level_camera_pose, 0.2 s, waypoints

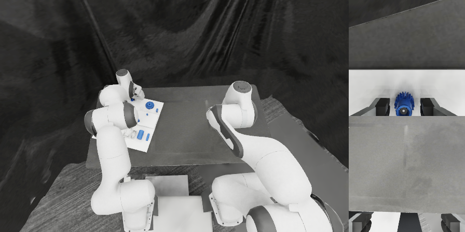R 249 881 449, -1 100 2, 100 1 6, 78. L -319 1171 768, 0 100 0, 96 -1 -26, 33. Camera 1197, -1 88 47, 100 1 0
R562720362499600502600501506078 L420793442500600500596499474033

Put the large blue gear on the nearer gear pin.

L420791442500600500596500474034
